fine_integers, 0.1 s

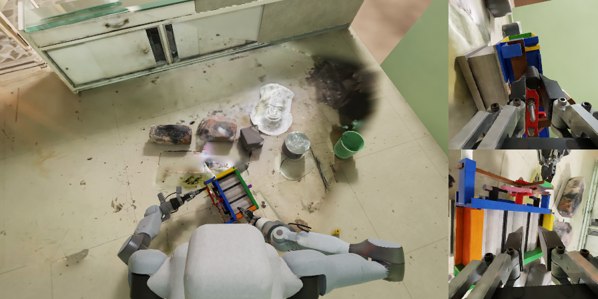R 274 -83 246, 53 53 -66, 50 43 75, 19. L 408 113 129, 47 -88 1, -14 -7 99, 16. Camera 46 15 1509, 41 -2 -91, 0 -100 2
27396,-8278,24631,10541,23967,11089,1891,40814,11312,12876,15652,2600,5024,1594

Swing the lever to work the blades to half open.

27388,-8304,24619,10551,23964,11094,1952,40588,11152,13670,15769,1995,5510,0
